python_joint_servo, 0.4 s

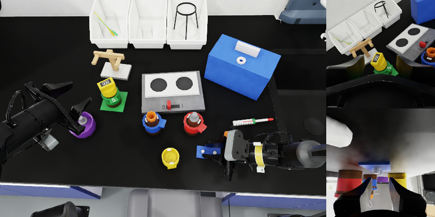R joints 6 100 -19 -79 -56 16, 211 -98 32, 20 83 -51, -97 23 -1, 31. L joints 19 53 -39 -61 46 -84, 280 252 240, 81 -39 -43, -55 -78 -32, 56. Camera -9 4 697, 48 6 -87, 4 -100 -4
right.servo_j([0.111, 1.747, -0.324, -1.378, -0.977, 0.279])
right.gripper.move(0.031)
left.servo_j([0.327, 0.925, -0.676, -1.061, 0.799, -1.463])
left.gripper.move(0.056)

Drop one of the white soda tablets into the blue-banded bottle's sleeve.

right.servo_j([0.150, 1.867, -0.307, -1.229, -1.087, 0.185])
left.servo_j([0.332, 0.943, -0.682, -1.063, 0.801, -1.473])
